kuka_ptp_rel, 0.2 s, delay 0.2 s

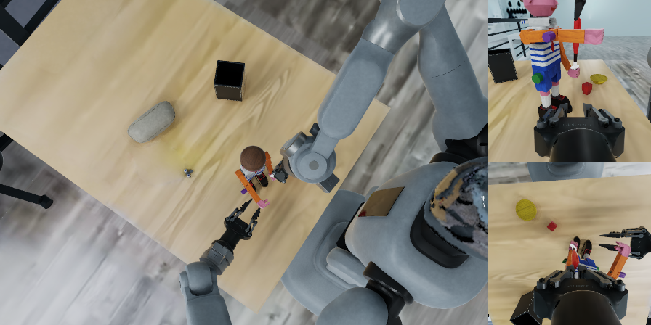R joints -122 -79 96 121 16 -14 -63, 324 9 237, 23 -1 -97, 8 100 1, 8. L joints 30 -20 48 -96 -46 -20 47, 330 104 84, 0 -93 -37, -100 0 0, 30. Camera 251 250 1356, 14 -18 -97, -82 -57 -1

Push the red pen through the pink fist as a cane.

R: PTP_REL {A1 0.06, A2 -0.02, A3 -0.04, A4 0.14, A5 -0.05, A6 -0.11, A7 -0.08}
R: GRIP(0.0)
L: GRIP(31.0)
